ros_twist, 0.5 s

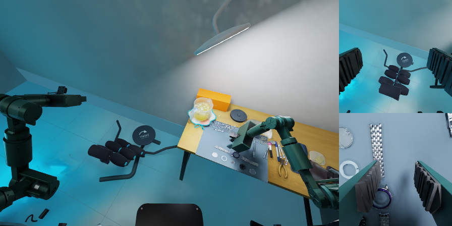R 474 -359 53, 19 22 -96, 85 -52 5, 40. L 551 449 340, 74 -2 -67, -3 -100 0, 80. Base. Camera 59 1 830, 64 0 -77, 1 -100 0

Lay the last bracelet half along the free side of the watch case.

right_twist: {linear: {x: -0.075, y: -0.110, z: 0.160}, angular: {x: 0.16, y: -0.15, z: -0.01}}
right_gripper: {position: 0.039}
left_twist: {linear: {x: 0.000, y: 0.000, z: 0.000}, angular: {x: 0.00, y: 0.00, z: 0.00}}
left_gripper: {position: 0.080}
cmd_vel: {linear: {x: 0.000, y: 0.000}, angular: {z: 0.000}}
